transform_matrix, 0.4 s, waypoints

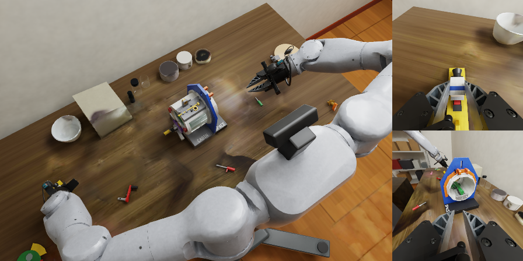R 363 -230 174, 26 85 -46, 95 -30 0, 16. L 459 564 38, 60 15 -79, 26 -97 2, 25. Camera -34 286 1134, 35 -23 -91, -56 -83 0
right matrix: 0.136 0.955 0.265 0.363 0.438 -0.298 0.848 -0.230 0.889 0.001 -0.459 0.174; gripper: 0.016
left matrix: 0.758 0.261 0.598 0.459 0.215 -0.965 0.148 0.564 0.616 0.016 -0.788 0.038; gripper: 0.025

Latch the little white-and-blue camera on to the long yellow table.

right matrix: 0.133 0.955 0.266 0.363 0.439 -0.297 0.848 -0.229 0.889 0.004 -0.459 0.174; gripper: 0.017
left matrix: 0.678 0.259 0.687 0.453 0.190 -0.966 0.177 0.562 0.710 0.010 -0.704 0.032; gripper: 0.000
